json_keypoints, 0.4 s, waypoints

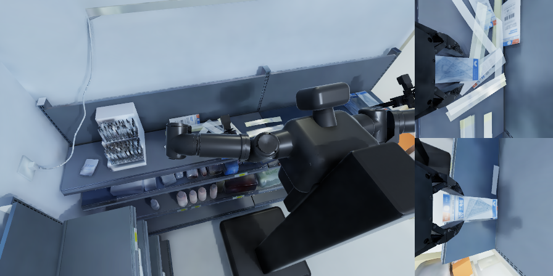R 279 -686 135, 52 3 -85, 6 -100 0, 76. L 333 246 7, 53 -2 -85, -2 -100 1, 84. Camera -367 512 1027, 59 -14 -80, -23 -97 0
{"right": {"points": [215.6, -689.4, 237.1, 275.5, -637.8, 134.9, 281.6, -733.4, 135.1]}, "left": {"points": [268.5, 248.5, 108.2, 331.5, 193.9, 7.5, 333.6, 298.0, 6.2]}}

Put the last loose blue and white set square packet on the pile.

{"right": {"points": [215.4, -689.2, 236.9, 275.7, -644.6, 134.7, 281.0, -726.5, 135.0]}, "left": {"points": [266.8, 248.3, 110.8, 329.6, 205.3, 9.4, 331.3, 287.4, 8.9]}}
